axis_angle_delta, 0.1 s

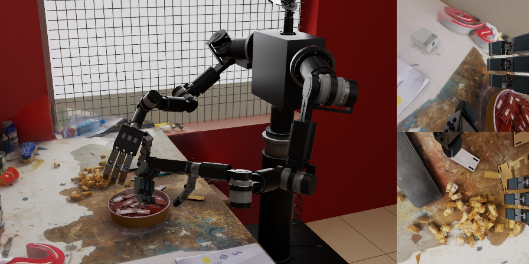R 591 -135 55, 7 -43 -90, -92 -38 11, 114, tips -112 -41 144, -160 -172 125, -135 -194 130, -108 -212 122. L 580 375 150, 25 32 -92, 96 -21 19, 58, tips -112 60 135, -120 128 137, -94 145 136, -70 163 128. Camera 938 1678 887, -32 -88 -34, -94 34 0

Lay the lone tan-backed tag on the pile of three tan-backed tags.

right position: 2.4 0.8 0.1; rotation: -0.46 -0.13 0.88 4.4; thumb: 0.0 -0.1 0.0; index: 0.0 0.0 -0.1; middle: 0.0 0.0 0.0; ring: 0.0 0.0 0.0
left position: 0.0 0.0 0.0; gripper: 5.7; thumb: 0.0 0.1 -0.1; index: 0.0 0.0 0.0; middle: 0.0 0.0 0.0
